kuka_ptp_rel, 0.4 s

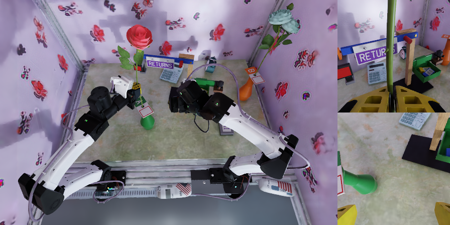R joints 52 73 81 -56 18 35, 252 -77 283, 63 30 -72, 23 -95 -19, 78. L joints -32 54 52 -5 8 3, 294 107 349, 78 -61 -13, -62 -78 -3, 4. Camera -188 -22 942, 51 1 -86, -2 -100 -2

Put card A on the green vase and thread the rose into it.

R: PTP_REL {A1 -2.86, A2 -2.50, A3 -1.63, A4 -0.21, A5 -0.87, A6 -0.77}
R: GRIP(78.1)
L: PTP_REL {A1 -0.03, A2 -0.96, A3 -10.65, A4 9.81, A5 -0.37, A6 -0.11}
L: GRIP(0.0)
